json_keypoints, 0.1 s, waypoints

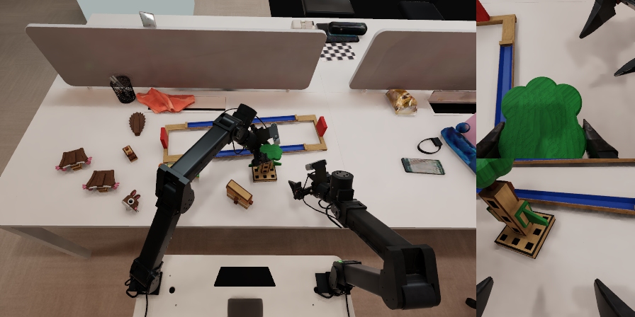R 337 -207 91, 69 48 -54, 43 -87 -22, 86. L 417 -85 146, 4 -69 -72, -100 -5 0, 70. Camera -93 41 915, 53 -2 -85, 0 -100 2
{"right": {"points": [253.5, -264.3, 155.7, 313.8, -160.2, 103.2, 359.8, -253.2, 79.5]}, "left": {"points": [412.0, -1.8, 231.8, 371.9, -87.6, 145.6, 461.5, -82.7, 145.7]}}

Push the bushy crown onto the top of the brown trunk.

{"right": {"points": [254.6, -264.0, 156.8, 314.6, -159.9, 103.4, 360.8, -254.0, 79.9]}, "left": {"points": [412.1, -2.9, 226.2, 392.2, -88.0, 140.5, 441.0, -85.4, 140.5]}}
